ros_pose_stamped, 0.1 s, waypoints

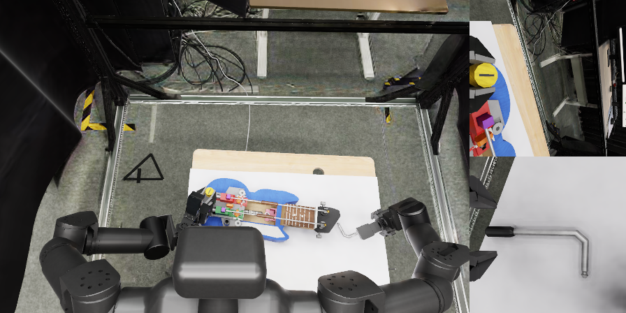R 290 -593 66, 6 -13 -99, 91 42 0, 54. L 370 67 158, 80 -33 -50, -37 -93 1, 30. Camera 59 -16 1364, 36 -1 -93, 3 -100 2
right_pose: {position: {x: 0.2898, y: -0.5932, z: 0.0657}, orientation: {x: 0.539, y: 0.840, z: -0.038, w: 0.058}}
right_gripper: {position: 0.0537}
left_pose: {position: {x: 0.3703, y: 0.0671, z: 0.1575}, orientation: {x: 0.851, y: -0.163, z: 0.489, w: 0.098}}
left_gripper: {position: 0.0299}

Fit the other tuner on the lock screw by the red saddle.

right_pose: {position: {x: 0.2898, y: -0.5929, z: 0.0658}, orientation: {x: 0.537, y: 0.841, z: -0.036, w: 0.058}}
right_gripper: {position: 0.0538}
left_pose: {position: {x: 0.3697, y: 0.0695, z: 0.1575}, orientation: {x: 0.840, y: -0.216, z: 0.481, w: 0.125}}
left_gripper: {position: 0.0229}
